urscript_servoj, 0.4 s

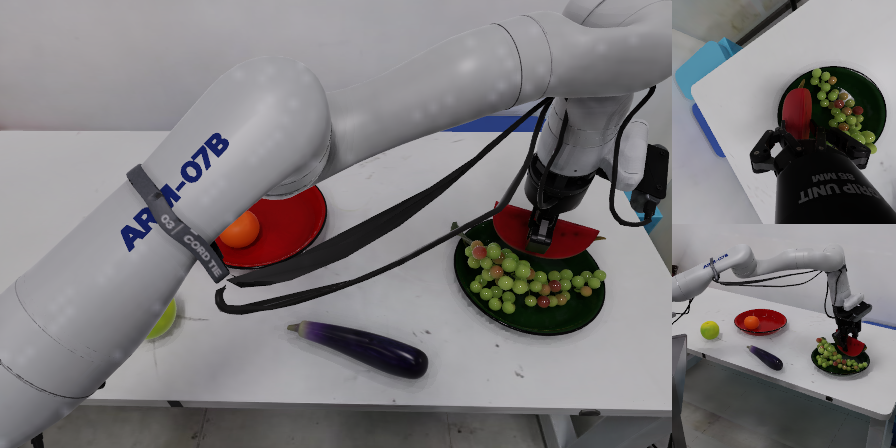R joints 29 109 162 -28 -68 -84 -40, 690 -252 66, 27 -5 -96, -96 -8 -26, 52. Camera 134 -190 611, 58 31 -75, 46 -89 -2
servoj([0.5059, 1.9051, 2.8362, -0.4824, -1.1829, -1.4613, -0.7003])
rq_move(97)

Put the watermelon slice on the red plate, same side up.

servoj([0.5795, 1.7663, 2.8531, -0.6352, -1.1566, -1.4905, -0.7019])
rq_move(114)
